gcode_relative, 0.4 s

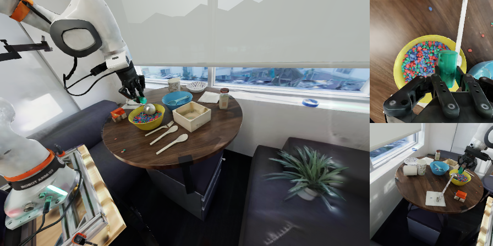R 429 -42 132, 16 8 -98, 95 27 18, 31. Camera 215 -587 373, 52 60 -60, 70 -71 -10

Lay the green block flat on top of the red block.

G91 G1 X-32.0 Y31.6 Z0.3 A0.3 B-0.2 C-1.6 S0.1
